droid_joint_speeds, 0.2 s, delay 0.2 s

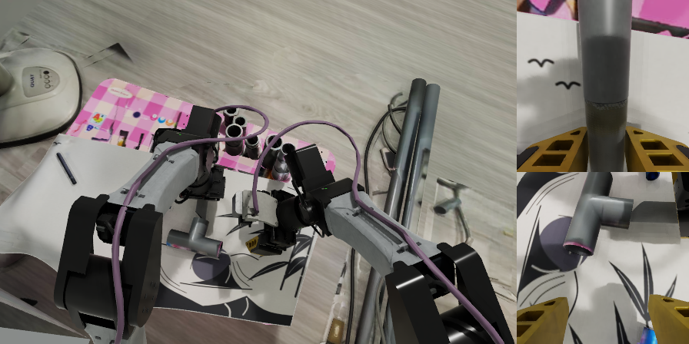R joints 24 106 62 -27 -41 -61, 297 41 67, -5 69 -72, 100 5 -2, 57. L joints -10 115 76 -44 -1 -9, 385 148 27, 13 0 -99, -2 -100 -1, 24. Camera 63 29 828, 42 1 -91, 4 -100 1

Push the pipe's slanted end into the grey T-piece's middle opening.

[0.00, 0.00, 0.00, 0.00, 0.00, 0.00, 0.38, -0.02, -0.01, -0.03, 0.04, 0.02, 0.13, 1.00]
